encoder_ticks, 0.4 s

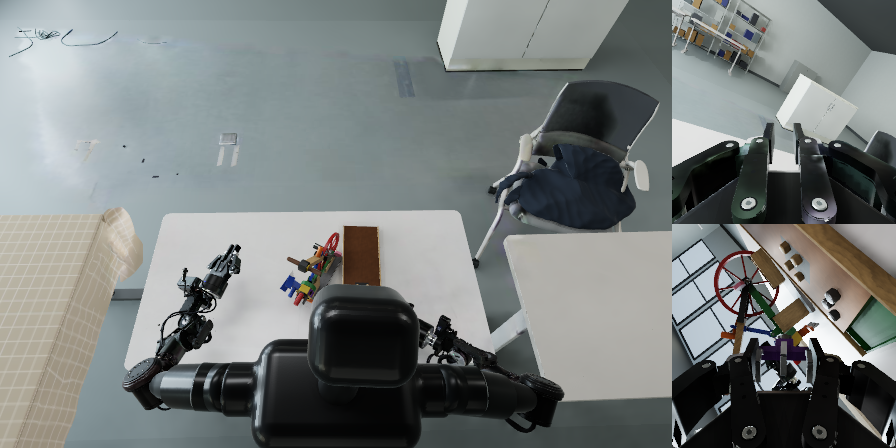R joints 0 -46 35 93 -21 24 16, 289 -147 108, 58 77 -27, -59 16 -79, 50. L joints -9 39 -50 -69 85 24 -29, 469 335 170, 95 -31 0, -27 -82 50, 21. Camera -134 13 1267, 54 -1 -84, 1 -100 2
2053,1529,2449,3101,1805,2325,2232,50,1951,2495,1476,1260,3018,2325,1713,21

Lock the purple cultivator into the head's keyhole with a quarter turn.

2156,1559,2313,3118,2035,2331,2188,7,1951,2495,1476,1260,3018,2325,1713,21
